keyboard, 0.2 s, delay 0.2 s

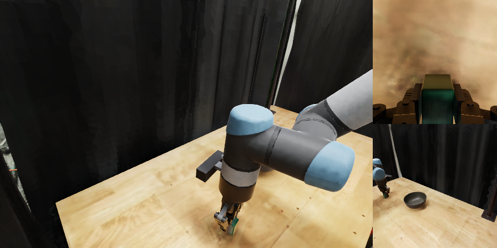R 119 442 318, 0 100 1, 62 -1 78, 26. Camera 471, 1 47 88, 100 -3 0

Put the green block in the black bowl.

> r8 w1 x26
